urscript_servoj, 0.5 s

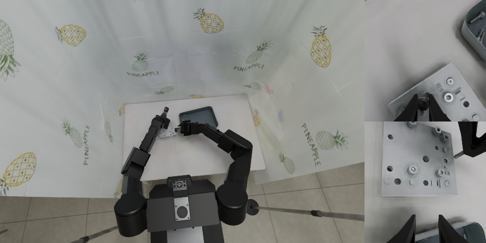R joints -51 26 71 -74 -15 33 19, 507 -24 78, 36 61 -71, 89 1 46, 23. L joints 38 -11 -37 72 26 1 -69, 564 73 94, 45 -20 -87, -49 -87 -6, 11. Camera 30 -17 1292, 40 -2 -92, -10 -100 -2
servoj([-0.8819, 0.4539, 1.2411, -1.2995, -0.2564, 0.5817, 0.3294]) # right
rq_move(196) # right
servoj([0.6561, -0.1845, -0.6507, 1.2651, 0.4558, 0.0155, -1.2026]) # left
rq_move(226) # left

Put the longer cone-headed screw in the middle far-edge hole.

servoj([-0.8818, 0.4525, 1.2401, -1.2965, -0.2598, 0.5837, 0.3253]) # right
rq_move(193) # right
servoj([0.6377, -0.1844, -0.6571, 1.2485, 0.4520, 0.0140, -1.1679]) # left
rq_move(242) # left
